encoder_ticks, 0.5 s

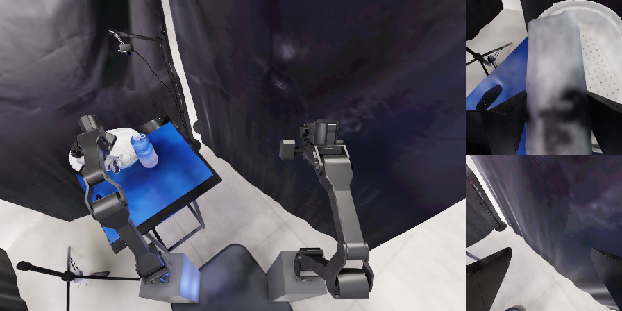R joints 0 69 74 -45 0 1, 349 -245 288, 76 1 -64, 0 -100 -2, 85. L joints 28 113 97 -49 -19 -46, 389 522 136, 19 48 -86, 97 -22 9, 48. Camera -128 -12 951, 55 0 -84, -1 -100 -1
2053,2837,2891,1537,2044,2057,85,2370,3334,3148,1493,1831,1523,48

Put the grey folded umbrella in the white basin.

2053,2837,2891,1537,2044,2057,85,2383,3423,3229,1518,1866,1585,30
